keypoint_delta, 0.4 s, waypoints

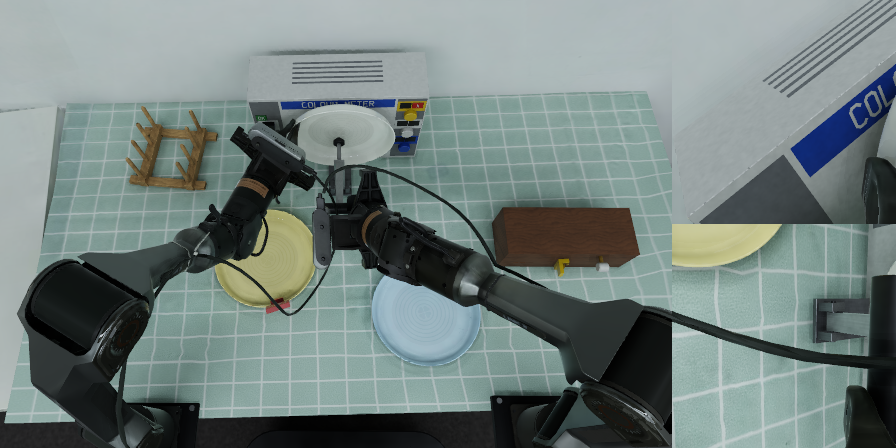R 13 709 318, -25 76 60, -1 -62 79, 18. L -87 684 452, 35 17 92, 79 47 -39, 2. Camera 858, -2 92 38, 100 2 0

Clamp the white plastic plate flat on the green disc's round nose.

R500496507500491511500514483 L499502501496501502503505498
